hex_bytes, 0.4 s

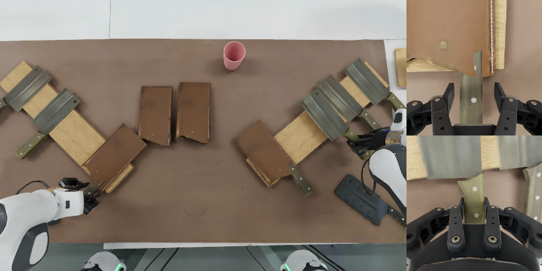R 535 786 75, -7 99 11, 85 0 53, 34. L -401 811 -103, 10 99 5, 72 -3 -69, 58. Camera 860, 0 99 12, 100 0 0

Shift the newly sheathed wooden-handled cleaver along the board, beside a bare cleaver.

800800800800800800FFF7FA8047F780180E805579
